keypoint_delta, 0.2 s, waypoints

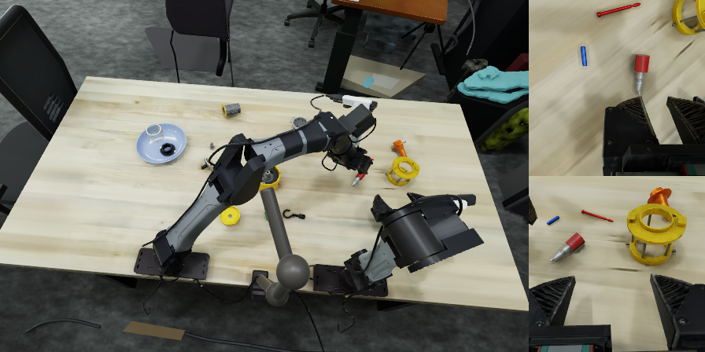R 418 786 389, -9 34 94, 100 1 9, 92. L 297 752 471, 52 85 12, 71 -35 -61, 31. Camera 846, 2 87 50, 100 -2 0

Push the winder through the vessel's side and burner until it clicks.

R500500500496500500504500500 L507529500490506492497503487
